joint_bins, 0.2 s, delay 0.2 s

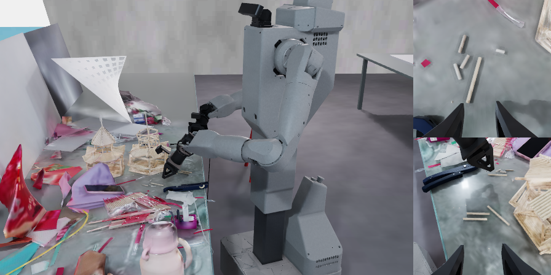R joints 43 -34 -9 125 -14 -14 37, 336 -232 127, 60 65 -47, 74 -67 1, 39. L joints 36 32 -72 -99 78 37 -44, 536 -40 51, 51 -28 -81, -48 -87 0, 31. Camera 981 1692 881, -33 -88 -34, -94 35 0

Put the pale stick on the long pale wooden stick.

128 128 128 128 128 128 128 112 132 129 126 129 132 127 128 92
